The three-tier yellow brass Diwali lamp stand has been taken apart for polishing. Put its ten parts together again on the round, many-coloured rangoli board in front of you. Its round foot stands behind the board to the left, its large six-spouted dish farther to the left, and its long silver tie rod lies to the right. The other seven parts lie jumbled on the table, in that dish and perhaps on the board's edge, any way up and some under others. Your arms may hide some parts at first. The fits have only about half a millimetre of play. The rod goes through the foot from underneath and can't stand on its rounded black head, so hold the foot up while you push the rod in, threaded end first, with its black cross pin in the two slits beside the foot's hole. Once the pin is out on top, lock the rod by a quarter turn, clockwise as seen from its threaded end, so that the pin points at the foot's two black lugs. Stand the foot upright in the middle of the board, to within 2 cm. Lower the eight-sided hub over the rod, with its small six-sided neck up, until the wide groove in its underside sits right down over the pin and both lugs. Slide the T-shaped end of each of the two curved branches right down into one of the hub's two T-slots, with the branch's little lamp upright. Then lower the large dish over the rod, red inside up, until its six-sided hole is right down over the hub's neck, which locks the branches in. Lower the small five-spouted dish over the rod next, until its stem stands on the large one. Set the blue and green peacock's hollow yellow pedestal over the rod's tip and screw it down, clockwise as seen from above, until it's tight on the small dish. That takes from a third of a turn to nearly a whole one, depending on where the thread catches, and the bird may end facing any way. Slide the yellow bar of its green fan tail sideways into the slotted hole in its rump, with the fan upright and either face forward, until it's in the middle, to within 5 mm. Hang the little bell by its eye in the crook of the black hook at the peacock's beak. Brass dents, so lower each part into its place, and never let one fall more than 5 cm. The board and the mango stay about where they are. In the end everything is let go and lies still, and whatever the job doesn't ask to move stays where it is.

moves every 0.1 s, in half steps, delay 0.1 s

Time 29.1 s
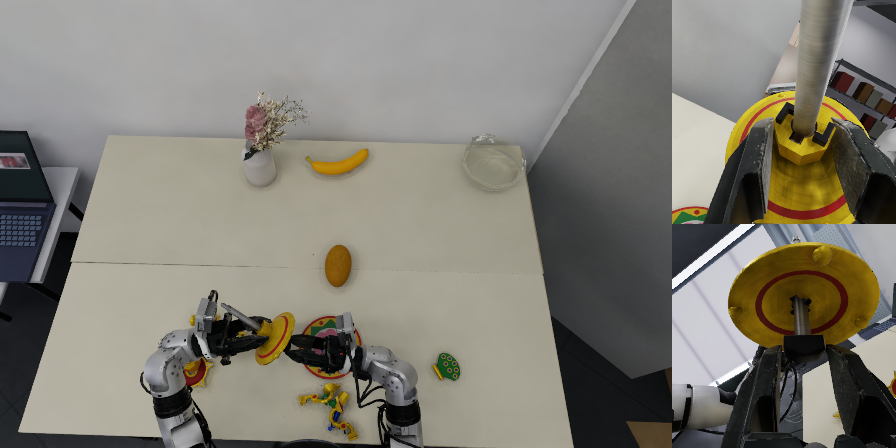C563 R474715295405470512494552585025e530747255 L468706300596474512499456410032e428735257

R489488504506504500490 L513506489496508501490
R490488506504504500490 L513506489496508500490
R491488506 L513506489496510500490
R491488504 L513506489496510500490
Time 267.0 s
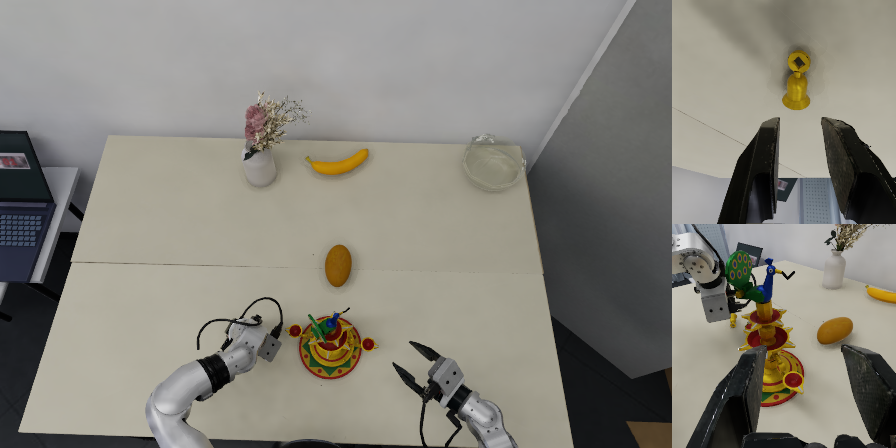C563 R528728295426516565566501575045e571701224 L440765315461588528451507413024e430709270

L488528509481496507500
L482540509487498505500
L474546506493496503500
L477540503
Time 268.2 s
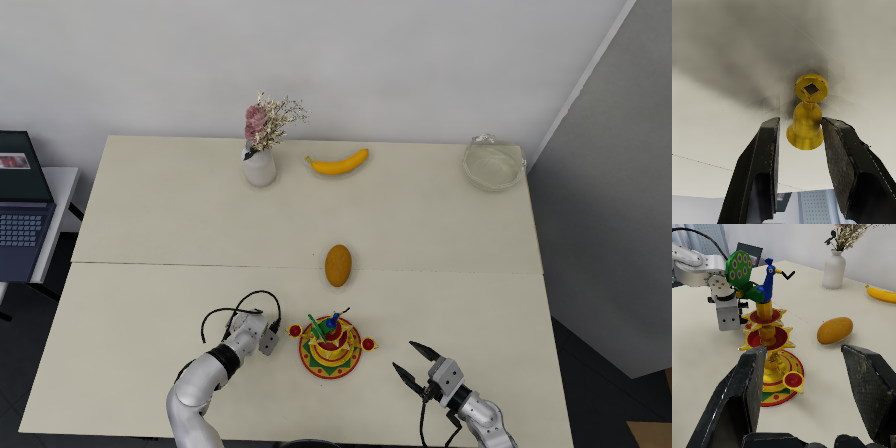C563 R528728295426516565566501575045e571701224 L436776318457588520453497412024e436715273

L497502497498500501475
L499502496500500500484
L499502498500500500484
L499502498500500500484
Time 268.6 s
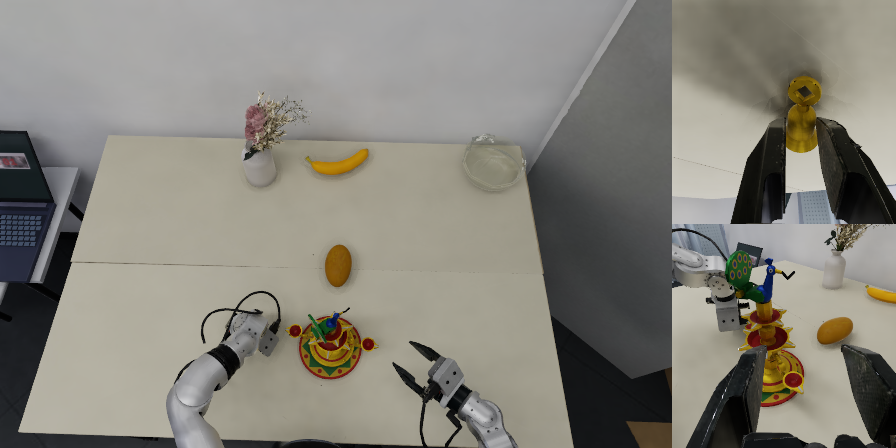C563 R528728295426516565566501575045e571701224 L436776318457588520453497412016e435715273

L497494499
L499486498
L499474498
L501464502
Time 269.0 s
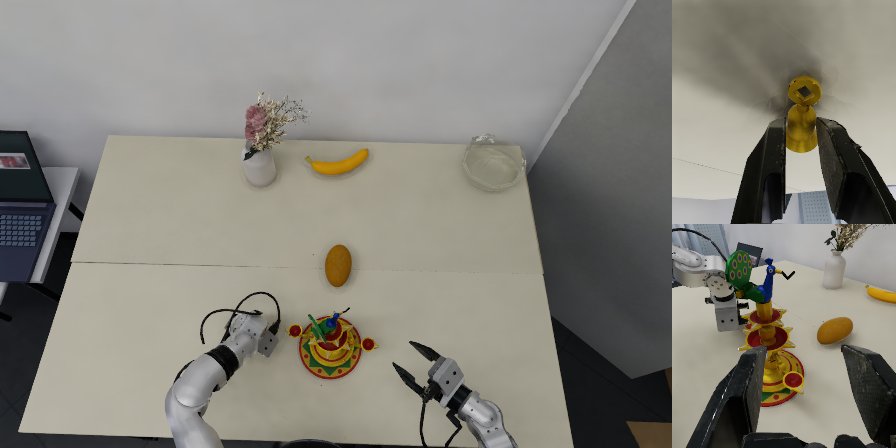C563 R528728295426516565566501575045e571701224 L435776318458588520452496412016e435715273

L501456504
L504454505
L506466504
L509480505
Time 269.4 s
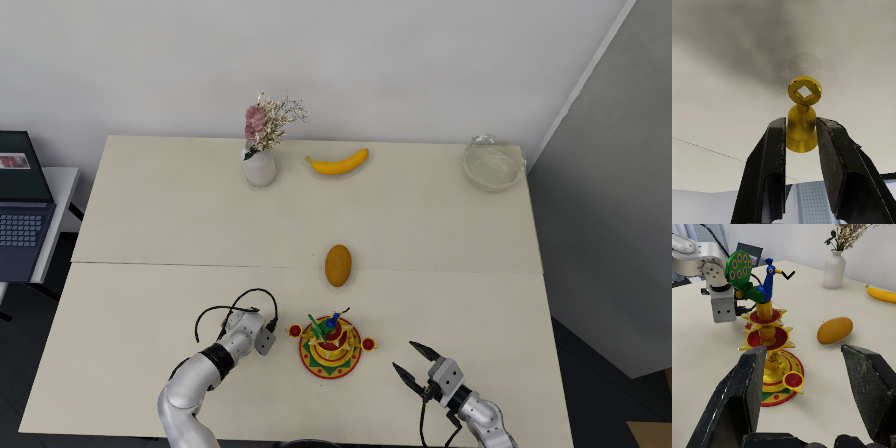C563 R528728295426516565566501575045e571701224 L435770317457588519452496412016e433711272

L504490505
L503490507
L503490507
L503490507
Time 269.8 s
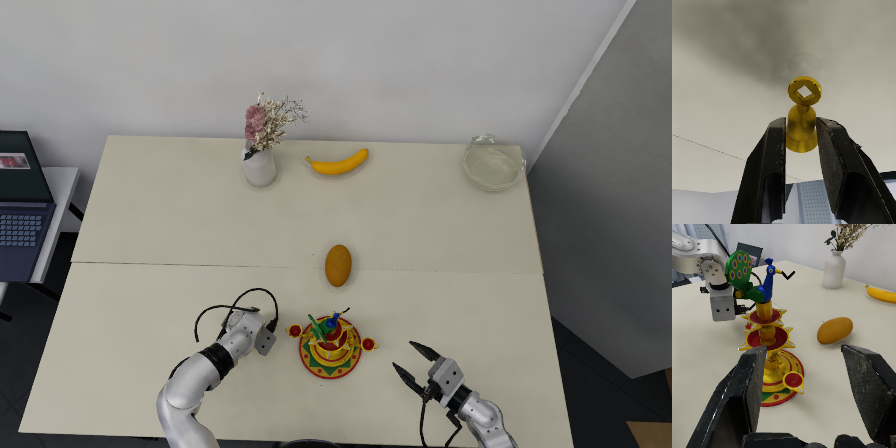C563 R528728295426516565566501575045e571701224 L435769317457588519452495412016e433711272

L502492506
L501494504
hold
hold
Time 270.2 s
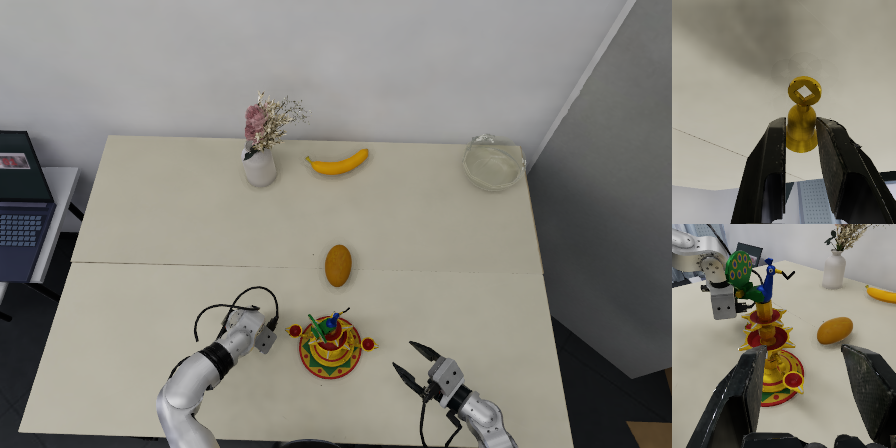C563 R528728295426516565566501575045e571701224 L436768318458588520452497412016e433710272

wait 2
L509498490497498493490
L520496481496496484490
L538494466493494472490
L551494456492494464490
